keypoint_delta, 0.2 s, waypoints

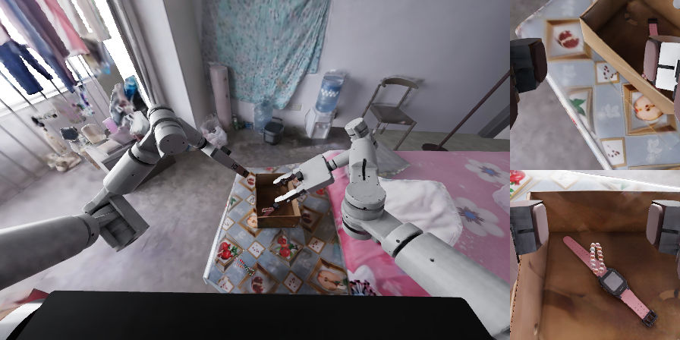R 121 694 542, -73 68 4, 4 -2 100, 101. L -83 578 601, 36 83 42, 71 4 -70, 102. Base. Camera 894, 0 70 71, 100 0 0

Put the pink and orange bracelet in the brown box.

R508495503500502498503500506 L500500500497499503503500497 B500500498
